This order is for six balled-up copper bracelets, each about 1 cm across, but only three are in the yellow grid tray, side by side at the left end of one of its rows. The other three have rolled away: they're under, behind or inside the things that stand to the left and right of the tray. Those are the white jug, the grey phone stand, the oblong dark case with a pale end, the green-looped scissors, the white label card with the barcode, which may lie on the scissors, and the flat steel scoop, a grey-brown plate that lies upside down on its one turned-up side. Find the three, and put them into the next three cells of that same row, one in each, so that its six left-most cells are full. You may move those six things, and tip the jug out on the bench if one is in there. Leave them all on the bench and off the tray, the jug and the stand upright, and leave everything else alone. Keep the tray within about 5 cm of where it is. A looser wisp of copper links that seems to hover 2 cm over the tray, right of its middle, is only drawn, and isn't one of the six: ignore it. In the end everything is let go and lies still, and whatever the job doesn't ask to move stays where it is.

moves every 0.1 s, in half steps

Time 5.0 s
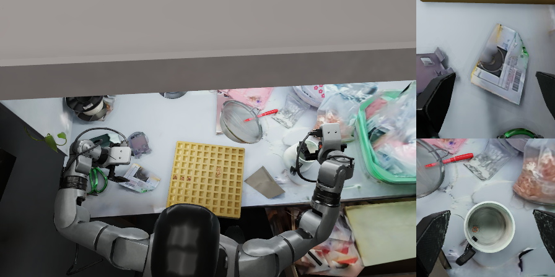C568 R581712336494572569600500509082e567691270 L441735319554584491486499401081e416691276

L548546460505556509500e505504509
L540544467505548509500e506500513
L528532479505534507500
L521522487504524504500
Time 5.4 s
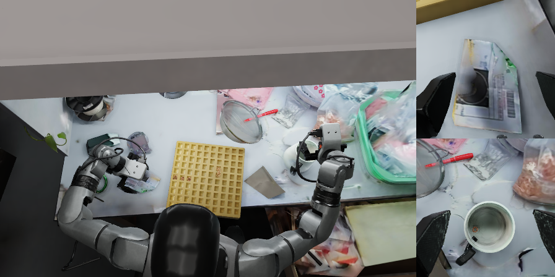C568 R581712336494572569600500509082e567691270 L448744311545586476460496409081e417693277

L512504501506512501500
L505494509506504499500
L502490514
L500490514
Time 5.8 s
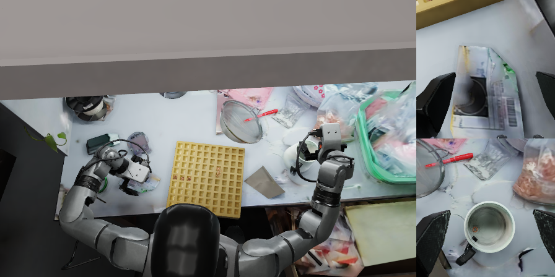C568 R581712336494572569600500509082e567691270 L449745310544586475456496410081e418694278

L500488514
L500488514
L500488514
L500488514
L500488514
L500488514
L499490512
L499494508
